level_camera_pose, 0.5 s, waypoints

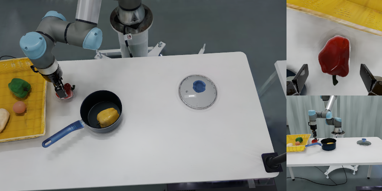R -365 917 491, 0 100 0, -39 0 92, 88. Camera 992, -2 90 44, 100 2 0
R409729373500600500461500592088

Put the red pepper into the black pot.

R409741373
